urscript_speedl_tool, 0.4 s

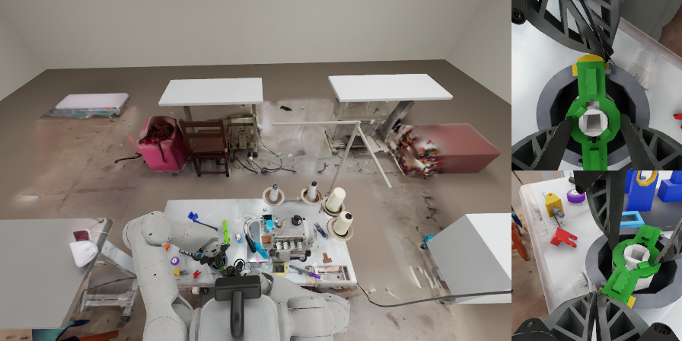R -198 1152 324, -74 58 34, 44 4 90, 0. L -221 1147 377, 1 100 1, -83 2 -55, 45. Camera 1216, -2 75 66, 100 2 0

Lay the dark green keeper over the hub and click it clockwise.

speedl(in_tool([0.002, -0.001, -0.001, 0.01, 0.01, 0.00]), a=5) # right
rq_move(255) # right
speedl(in_tool([-0.002, -0.013, -0.003, 0.05, -0.02, 0.01]), a=5) # left
rq_move(72) # left
